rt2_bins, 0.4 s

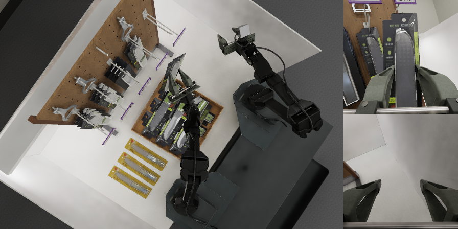R 288 -433 272, 75 -35 -56, -48 -87 -9, 68. L 367 -144 314, 80 -46 38, -38 -89 -26, 38. Camera 251 54 1436, 3 -4 -100, -82 -57 0

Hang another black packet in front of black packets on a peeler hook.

0 128 128 128 128 128 128 0 131 142 133 101 147 177 255
